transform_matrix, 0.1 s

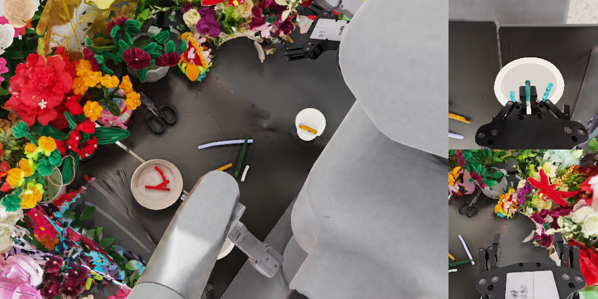R 268 -226 229, 82 11 -56, 15 -99 3, 70. L 194 113 26, 0 -1 -100, -2 100 -1, 5. Camera 63 261 1249, 17 -23 -96, -81 -59 0
right matrix: 0.553 0.151 0.820 0.268 0.106 -0.988 0.111 -0.226 0.827 0.026 -0.562 0.229; gripper: 0.070
left matrix: -1.000 -0.021 -0.002 0.194 -0.021 1.000 -0.006 0.113 0.002 -0.005 -1.000 0.026; gripper: 0.005

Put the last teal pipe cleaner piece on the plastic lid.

left matrix: -0.999 -0.049 -0.002 0.193 -0.049 0.999 -0.005 0.116 0.003 -0.005 -1.000 0.023; gripper: 0.019
